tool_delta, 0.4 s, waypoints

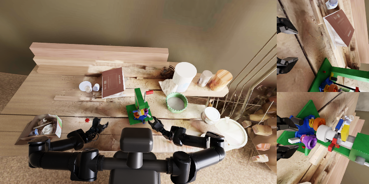R 133 1184 513, -51 39 77, 70 -33 63, 36. L -271 1195 496, 34 52 78, 89 9 -44, 61. Camera 1276, 2 83 56, 100 -2 0

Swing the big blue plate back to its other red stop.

R500446503484499544499 L452376459489481501501
